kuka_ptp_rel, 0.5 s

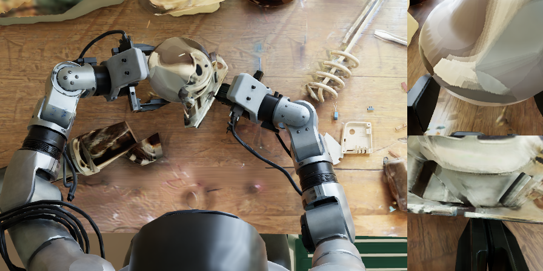R joints -36 -12 12 37 2 -11 55, 309 -3 16, 35 88 -33, 92 -38 -3, 0. L joints -49 45 -39 35 -30 -4 -60, 324 78 41, 19 -84 -50, -98 -22 0, 82. Camera 135 11 865, 11 -1 -99, 2 -100 1

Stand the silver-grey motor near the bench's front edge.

R: PTP_REL {A1 1.94, A2 -1.33, A3 -0.27, A4 -9.38, A5 0.68, A6 7.60, A7 0.91}
L: PTP_REL {A1 0.89, A2 3.01, A3 1.06, A4 -7.50, A5 -1.23, A6 5.05, A7 1.48}
